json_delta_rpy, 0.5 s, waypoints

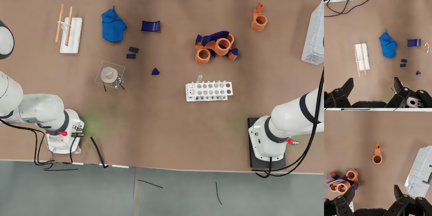R 615 -540 415, -1 0 -100, 4 -100 0, 88. L 574 466 467, -3 -5 -100, -8 -99 6, 88. Camera -185 8 1154, 25 1 -97, 3 -100 -1

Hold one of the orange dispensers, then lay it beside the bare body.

{"right": {"position": {"x": -36.3, "y": 49.9, "z": -54.0}, "rotation": {"roll": 0.3, "pitch": -0.7, "yaw": 33.5}}, "left": {"position": {"x": -29.0, "y": -73.7, "z": -26.3}, "rotation": {"roll": -4.9, "pitch": -2.2, "yaw": 7.1}}}
